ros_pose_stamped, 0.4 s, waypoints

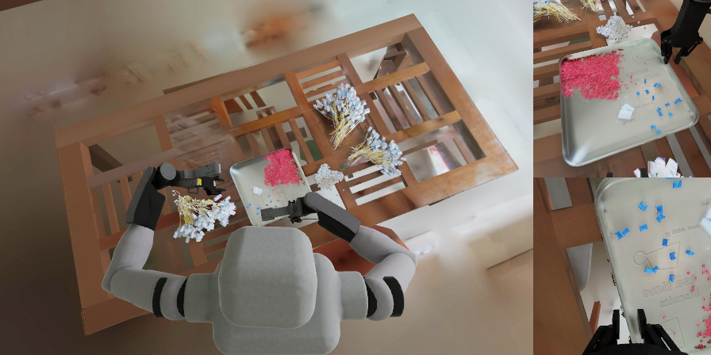R 298 -74 46, 11 15 -98, 98 13 13, 21. L 391 199 131, 12 -62 -78, -99 -13 -5, 32. Camera 30 14 1274, 32 1 -95, 0 -100 -1
right_pose: {position: {x: 0.2978, y: -0.0739, z: 0.0462}, orientation: {x: -0.654, y: -0.751, z: -0.096, w: 0.008}}
right_gripper: {position: 0.0206}
left_pose: {position: {x: 0.3909, y: 0.1986, z: 0.1306}, orientation: {x: 0.703, y: -0.628, z: 0.265, w: 0.203}}
left_gripper: {position: 0.0322}

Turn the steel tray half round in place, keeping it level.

right_pose: {position: {x: 0.2972, y: -0.0694, z: 0.0393}, orientation: {x: -0.589, y: -0.803, z: -0.078, w: -0.031}}
right_gripper: {position: 0.0200}
left_pose: {position: {x: 0.3854, y: 0.1867, z: 0.1292}, orientation: {x: 0.659, y: -0.679, z: 0.245, w: 0.209}}
left_gripper: {position: 0.0312}
